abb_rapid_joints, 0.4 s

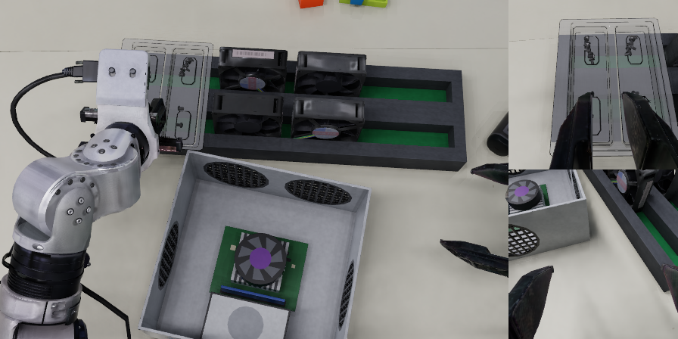R joints -13 -57 -5 -9 25 30 67, 280 -176 109, 35 74 -57, 90 -44 -1, 82. L joints -43 30 -1 -2 -62 71 36, 397 170 84, 76 -4 -65, -5 -100 1, 21. Camera 89 35 721, 34 1 -94, 4 -100 0
T_ROB_R: MoveAbsJ [-13.3,-56.6,-5.1,-9.3,24.9,29.8,67.0], vmax, fine, tool0;
T_ROB_R: g_MoveTo 82.4;
T_ROB_L: MoveAbsJ [-42.7,30.5,-1.2,-1.8,-61.5,70.7,36.0], vmax, fine, tool0;
T_ROB_L: g_MoveTo 21.1;

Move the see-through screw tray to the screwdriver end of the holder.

T_ROB_L: MoveAbsJ [-41.5,27.4,-4.9,-1.6,-56.4,63.0,35.6], vmax, fine, tool0;
T_ROB_L: g_MoveTo 20.6;
